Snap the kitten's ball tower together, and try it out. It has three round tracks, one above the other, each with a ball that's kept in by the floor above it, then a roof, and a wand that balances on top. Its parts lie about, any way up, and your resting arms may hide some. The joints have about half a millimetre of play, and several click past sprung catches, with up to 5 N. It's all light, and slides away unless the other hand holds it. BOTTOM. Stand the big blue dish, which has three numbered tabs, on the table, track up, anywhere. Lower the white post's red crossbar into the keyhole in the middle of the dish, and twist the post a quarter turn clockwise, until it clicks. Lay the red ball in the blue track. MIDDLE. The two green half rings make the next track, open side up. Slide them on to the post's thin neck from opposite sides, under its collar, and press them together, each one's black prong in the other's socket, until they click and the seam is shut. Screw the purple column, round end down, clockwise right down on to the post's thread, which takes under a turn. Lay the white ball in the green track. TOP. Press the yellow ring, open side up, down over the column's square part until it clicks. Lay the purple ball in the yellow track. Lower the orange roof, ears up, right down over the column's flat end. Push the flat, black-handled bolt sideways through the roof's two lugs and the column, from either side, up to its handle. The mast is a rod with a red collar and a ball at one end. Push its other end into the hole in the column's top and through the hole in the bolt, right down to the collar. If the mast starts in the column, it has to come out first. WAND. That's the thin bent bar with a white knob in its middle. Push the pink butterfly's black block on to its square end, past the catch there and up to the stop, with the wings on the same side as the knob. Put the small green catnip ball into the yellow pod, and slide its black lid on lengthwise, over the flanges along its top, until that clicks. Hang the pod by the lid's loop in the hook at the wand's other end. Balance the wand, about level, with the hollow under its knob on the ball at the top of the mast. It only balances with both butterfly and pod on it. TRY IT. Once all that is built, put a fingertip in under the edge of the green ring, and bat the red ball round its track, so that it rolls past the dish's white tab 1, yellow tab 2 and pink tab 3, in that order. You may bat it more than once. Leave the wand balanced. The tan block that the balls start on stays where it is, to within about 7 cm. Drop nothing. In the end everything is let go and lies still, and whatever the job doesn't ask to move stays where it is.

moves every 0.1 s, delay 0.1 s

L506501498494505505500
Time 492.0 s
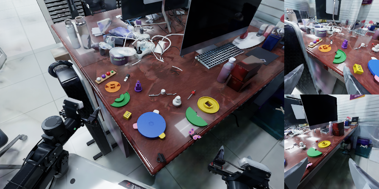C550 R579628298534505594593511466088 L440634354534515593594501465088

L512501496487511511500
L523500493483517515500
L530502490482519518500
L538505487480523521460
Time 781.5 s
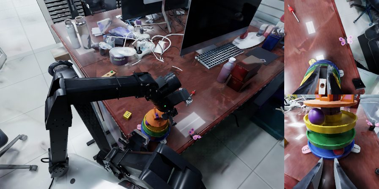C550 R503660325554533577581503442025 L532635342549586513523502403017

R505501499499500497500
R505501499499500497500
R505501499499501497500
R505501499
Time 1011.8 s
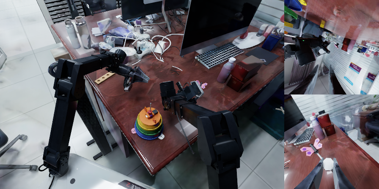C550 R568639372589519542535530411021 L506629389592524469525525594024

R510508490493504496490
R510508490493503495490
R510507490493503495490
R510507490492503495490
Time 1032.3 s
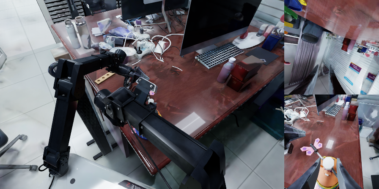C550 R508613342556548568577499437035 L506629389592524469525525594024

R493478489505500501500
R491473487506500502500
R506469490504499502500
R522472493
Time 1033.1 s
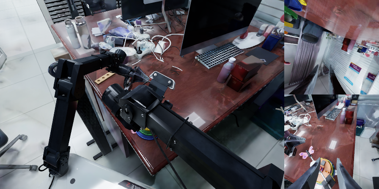C550 R520600330547550573582505443021 L506629389592524469525525594024

R504545473495473507479
R497553471498468507500
R487558472503462505500
R481558474508459504500
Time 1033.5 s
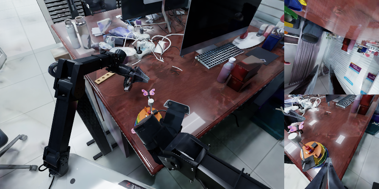C550 R524621317515556581596509475000 L506629389592524469525525594024

R475552478514460501500
R473544482518463500500
R474531488519470500500
R475520491518476500500
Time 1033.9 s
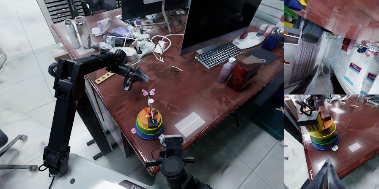C550 R518644308479544587598508520000 L506629389592524469525525594024

R478510495517482500500
R481507496515485500500
R479505498512489501500
R476505498509491502500
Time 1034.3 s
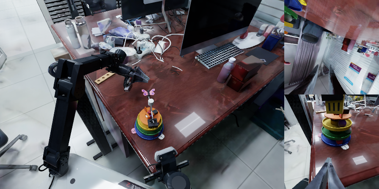C550 R512651306464532588593500538000 L506629389592524469525525594024

R483500499506495503500
R492495500504498502500
R497495500503499501500
R497498499
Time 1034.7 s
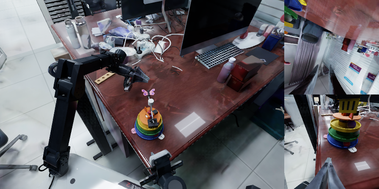C550 R509651306461528588591500540000 L506629389592524469525525594024

R497498499
R498499499
R498499500
R498499500
R497499499
R497499499
R497499499
R498499500
R498499500
R497499499
R497499499
R497499499
R497499499
R497499500
R497499500
R497498500
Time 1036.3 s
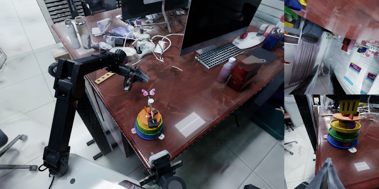C550 R509651306461528588591499541000 L506629389592524469525525594024

R498498500
R498498499
R497498499
R497499499
R497500499
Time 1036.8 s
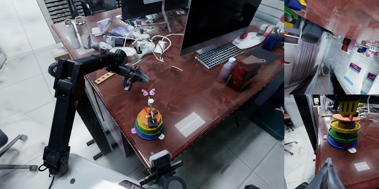C550 R509651306461527588591500540000 L506629389592524469525525594024

R497500499
R497502510
R496503519
R495501521
R494499512501497501500
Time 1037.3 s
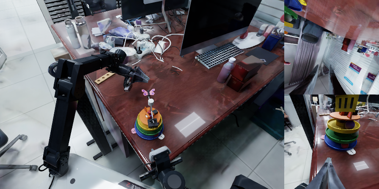C550 R509652312463528588592499539000 L506629389592524469525525594024

R495500509501497501500
R495502509
R495501509
R495500508501497501500
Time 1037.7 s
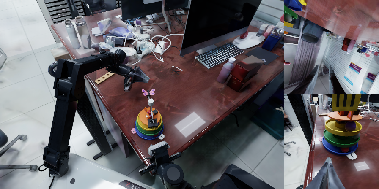C550 R508653315462528588592500540000 L506629389592524469525525594024

R495500507501497501500
R496501507
R495500507
R496500506
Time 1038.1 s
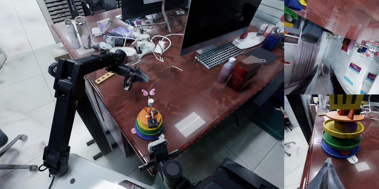C550 R508654318462528588592500540000 L506629389592524469525525594024

R496499503
R496499500
R496498499
R496498499
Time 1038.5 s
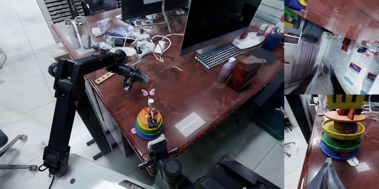C550 R508654319461528588592500540000 L506629389592524469525525594024

R496499500
R496499500
R497498499
R497498499
R497498499
R497498499
R497498499
R497498499
R497498499
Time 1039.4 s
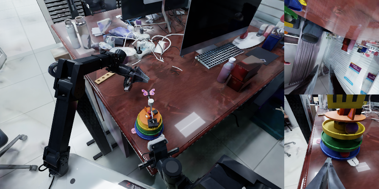C550 R508654319461528588591500541000 L506629389592524469525525594024

R498499499
R499499500
hold
hold
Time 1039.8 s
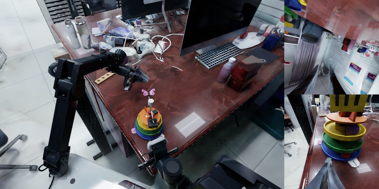C550 R507654319460527587591500542000 L506629389592524469525525594024

hold
R500502502
R500502505501498500500
R500502507501497500500
R499501507501496501500
R499501504
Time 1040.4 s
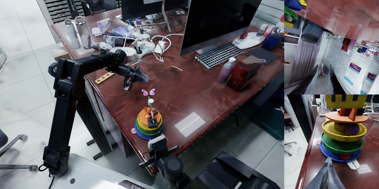C550 R508655322458527587590500544000 L506629389592524469525525594024

R498501504
R498501506
R499501508
R499501507
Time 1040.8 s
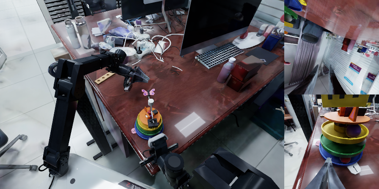C550 R507655324456526586589500545000 L506629389592524469525525594024

R499502503
R499503500
hold
hold
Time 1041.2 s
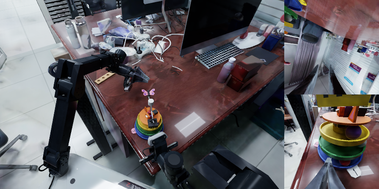C550 R507655325456526586589500545000 L506629389592524469525525594024

R544501522
R589501545499500499500
R569501533
R519500508500496499500
R492502495499495500500
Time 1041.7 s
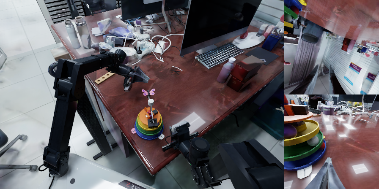C550 R530655336458526587590500544000 L506629389592524469525525594024

R498501498
R499501499
hold
hold
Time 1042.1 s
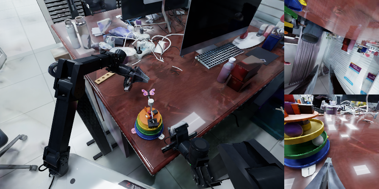C550 R530656336457527586590500544000 L506629389592524469525525594024

hold
hold
hold
hold
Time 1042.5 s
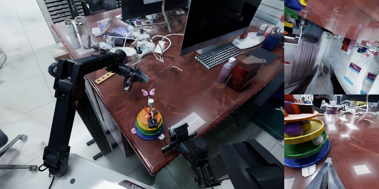C550 R529656336457527586590500545000 L506629389592524469525525594024

hold
hold
hold
hold
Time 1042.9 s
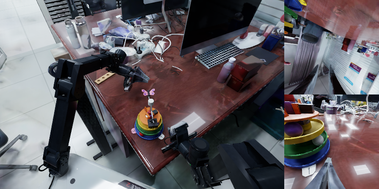C550 R529656336457527586590500545000 L506629389592524469525525594024

hold
hold
hold
hold
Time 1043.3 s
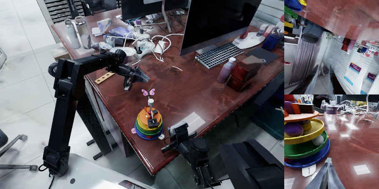C550 R529656336457527586590500545000 L506629389592524469525525594024

hold
hold
hold
hold
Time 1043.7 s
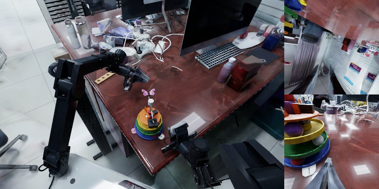C550 R529656336457527586590500545000 L506629389592524469525525594024

hold
hold
hold
hold
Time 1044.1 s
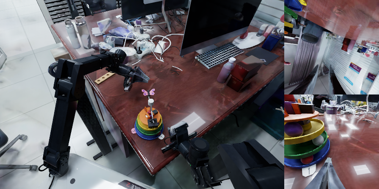C550 R529656336457527586590500545000 L506629389592524469525525594024

hold
hold
hold
hold
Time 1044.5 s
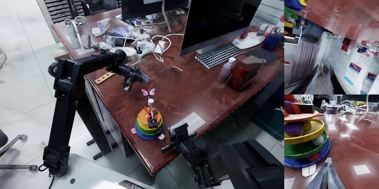C550 R529656336457527586590500545000 L506629389592524469525525594024

hold
hold
hold
hold
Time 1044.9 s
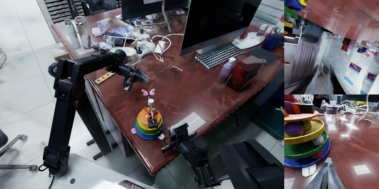C550 R529656336457527586590500545000 L506629389592524469525525594024

hold
hold
hold
hold
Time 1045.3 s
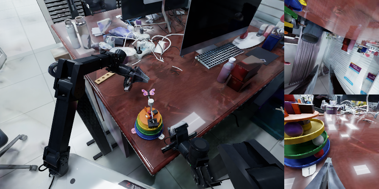C550 R529656336457527586590500545000 L506629389592524469525525594024

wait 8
R503497491498490495500
R506493481497480491500
R498496474497471490500
R487503471496466491500
R478507477499465495500
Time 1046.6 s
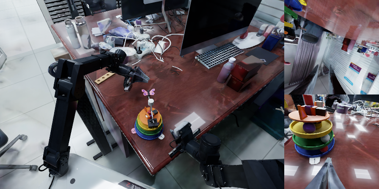C550 R529653329436535569572494569000 L506629389592524469525525594024

R473508483502466499500
R482506490502478501500
R492502494501490501500
R498501497
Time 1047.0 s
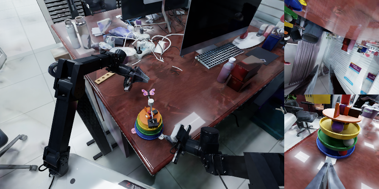C550 R523654326419534549549491587000 L506629389592524469525525594024

hold
hold
hold
hold
hold
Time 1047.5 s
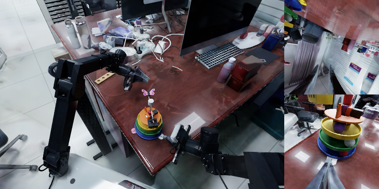C550 R523654325419534548548491587000 L506629389592524469525525594024

hold
hold
hold
R498501504
R495502507
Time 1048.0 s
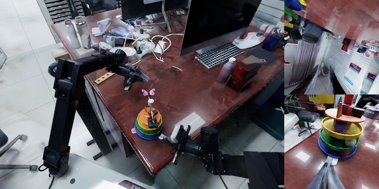C550 R522655325419534548548492587000 L506629389592524469525525594024

R494502508
R497501506
R497501506
R496501507
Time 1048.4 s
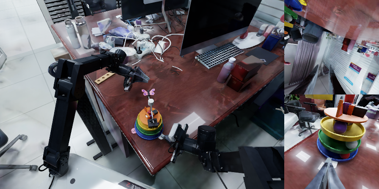C550 R520655327418534547547492588000 L506629389592524469525525594024

R495501508
R496500508
R498500505
R500499503
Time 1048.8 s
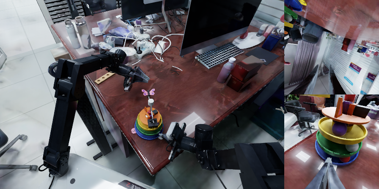C550 R519656329418534547547492588000 L506629389592524469525525594024

R500499503
R500500502
R500500502
R501500502
R501500502
R501500502
R501500502
R501500502
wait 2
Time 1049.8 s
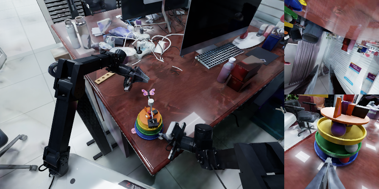C550 R519656329419534547547491588000 L506629389592524469525525594024

R516499548
R532498595
R527500570
R508502517
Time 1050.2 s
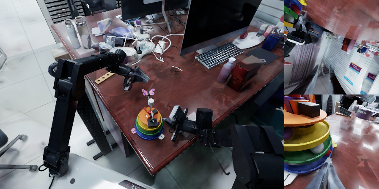C550 R529655355421534551551490585000 L506629389592524469525525594024

R495503493498497501500
R497500496
R498499497
R498498498
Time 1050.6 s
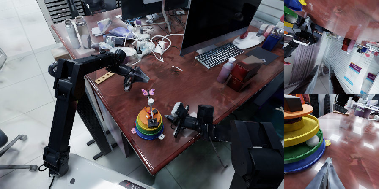C550 R528656353420534549549492587000 L506629389592524469525525594024

R498498498
R498498499
R499498499
R499498499
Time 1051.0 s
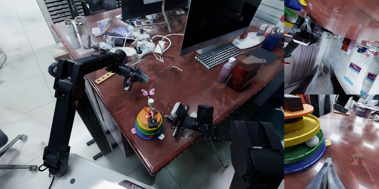C550 R527656353420534549549492587000 L506629389592524469525525594024

R499498499
R499498499
R499498499
R499498499
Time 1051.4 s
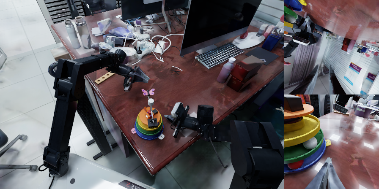C550 R527656353420534549549492587000 L506629389592524469525525594024

R499498499
hold
hold
hold
